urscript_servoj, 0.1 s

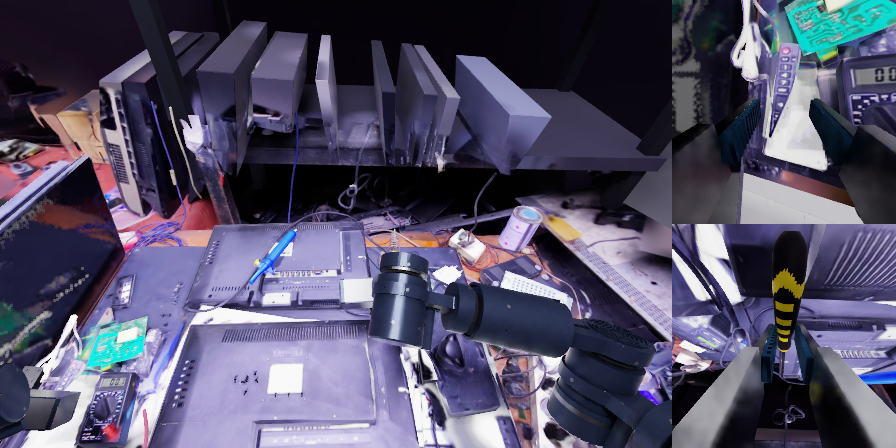R joints 152 -102 12 73 35 -92 75, 546 -79 110, 41 3 -91, -5 100 0, 16. L joints 77 113 -96 -127 39 102 29, 365 542 89, 42 30 -86, 5 -95 -31, 43. Torso joints 567. Base. Camera 151 -1 719, 73 1 -68, 0 -100 -1
servoj([2.6614, -1.7885, 0.2092, 1.2764, 0.6159, -1.6043, 1.3150]) # right
rq_move(210) # right
servoj([1.3490, 1.9674, -1.6787, -2.2103, 0.6750, 1.7836, 0.5033]) # left
rq_move(136) # left
set_torso([0.567])
set_base([0.000, 0.000, 0.0000])

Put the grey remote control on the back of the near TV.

rq_move(250) # right
servoj([1.3795, 1.9417, -1.6768, -2.1773, 0.6362, 1.7410, 0.4723]) # left
set_base([0.000, 0.000, 0.0006])
